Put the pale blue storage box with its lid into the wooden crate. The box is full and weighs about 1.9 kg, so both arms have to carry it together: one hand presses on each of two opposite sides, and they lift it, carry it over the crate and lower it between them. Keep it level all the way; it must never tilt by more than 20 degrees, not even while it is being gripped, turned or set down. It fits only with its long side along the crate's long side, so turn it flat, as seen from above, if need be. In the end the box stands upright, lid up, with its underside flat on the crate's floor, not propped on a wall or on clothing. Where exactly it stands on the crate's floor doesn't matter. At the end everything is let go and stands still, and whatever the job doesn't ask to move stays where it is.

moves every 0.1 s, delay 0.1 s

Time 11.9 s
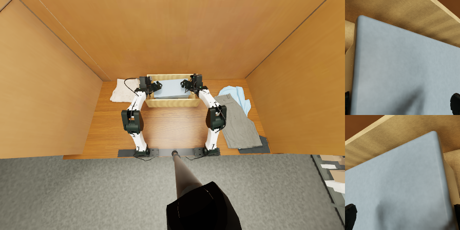C570 R525690397454563563582558503094 L464690390543565563581441506095

R523505482494499501500 L498504501501502501500
R522505482494499501500 L500504501
R519504483495500500500 L501503501
R517501486496500499500 L501503501
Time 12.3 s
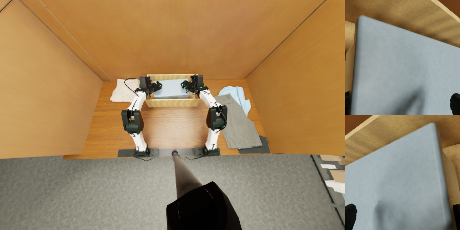C570 R525691395451563560580560503094 L464690390542565563581442506095

R517499487497501498500 L501503501
R517499488497501498500 L501503501
R517498488497501498500 L501503501
R514497492 L501503501
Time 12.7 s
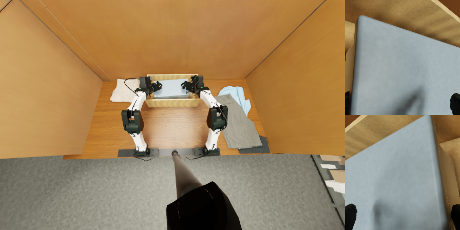C570 R527692393450564558580560502094 L464690390542565563581442506095

R509498495 L501503501
R504501497 L501503501
R501504498 L501503501
R501503499 L501503501
